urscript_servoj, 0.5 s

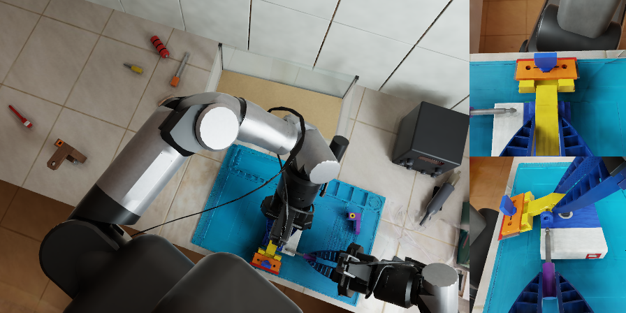R joints -67 -68 98 -84 -162 57 143, 267 -123 37, -29 79 -53, 94 34 -1, 12. L joints -101 27 -112 -72 150 66 -148, 251 -18 51, -57 -18 -80, -33 94 2, 21. Camera 127 12 1055, 21 17 -96, 64 -77 0
servoj([-1.1719, -1.1849, 1.7031, -1.4620, -2.8212, 1.0005, 2.5012]) # right
rq_move(226) # right
servoj([-1.7682, 0.4663, -1.9579, -1.2500, 2.6097, 1.1592, -2.5916]) # left
rq_move(203) # left

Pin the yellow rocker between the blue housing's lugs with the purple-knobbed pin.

rq_move(255) # right
servoj([-1.7302, 0.4614, -1.9306, -1.2309, 2.5780, 1.1626, -2.5981]) # left
rq_move(255) # left
